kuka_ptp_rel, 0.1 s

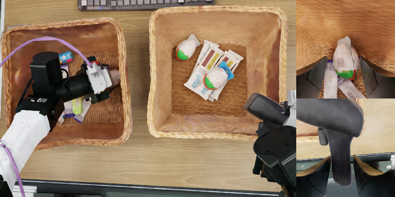R joints 35 72 81 -79 15 37, 205 -192 236, 40 -3 -92, -7 -100 0, 40. L joints -3 101 49 -3 47 55, 370 187 41, 35 -75 -57, -93 -35 -11, 59. Camera 286 -11 855, 3 11 -99, 2 -99 -11

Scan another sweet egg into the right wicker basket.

R: GRIP(0.0)
L: PTP_REL {A1 -0.04, A2 0.44, A3 -0.26, A4 1.03, A5 0.00, A6 -0.08}
L: GRIP(58.6)
